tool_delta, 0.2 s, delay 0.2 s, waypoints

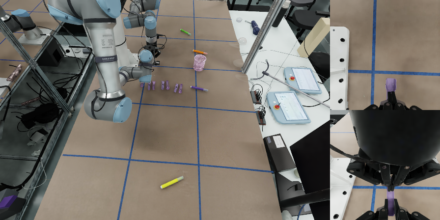R -93 923 1058, 5 76 64, 100 1 -9, 16. L -89 916 1099, 0 100 0, 100 0 -8, 4. Camera 1005, 1 83 56, 100 -1 0

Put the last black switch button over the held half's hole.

R500500502500500500484 L498500498500500500513
